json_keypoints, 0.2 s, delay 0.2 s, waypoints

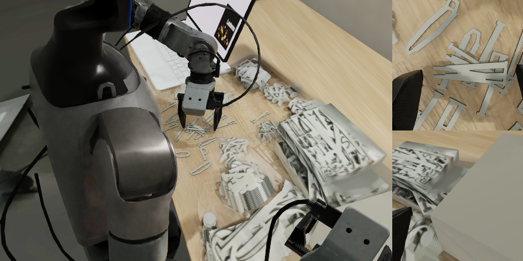R 231 -282 171, 88 37 -31, 37 -93 -6, 82. L 221 115 15, -18 -25 -95, -78 63 -2, 63. Camera -63 -392 622, 33 60 -73, 88 -48 0
{"right": {"points": [125.9, -326.1, 208.4, 212.2, -234.5, 174.2, 250.0, -329.3, 168.4]}, "left": {"points": [242.6, 145.2, 129.4, 188.9, 141.4, 14.4, 253.6, 89.0, 16.0]}}

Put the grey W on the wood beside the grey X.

{"right": {"points": [125.9, -326.1, 208.5, 212.2, -234.5, 174.4, 250.1, -329.2, 168.6]}, "left": {"points": [243.4, 143.4, 128.2, 194.0, 135.5, 13.9, 246.6, 92.1, 14.5]}}
